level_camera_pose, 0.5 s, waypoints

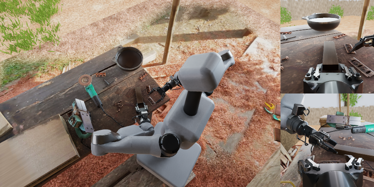R 96 1198 658, -79 25 -57, -58 0 81, 87. L 7 1216 637, -14 40 90, 99 0 15, 46. Camera 1228, 0 86 51, 100 -1 0
R524799415421525443442500581087 L502804409486540590599500515046

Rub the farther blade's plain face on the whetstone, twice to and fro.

R529795418445574461442500581088 L502804409486540590599500515000
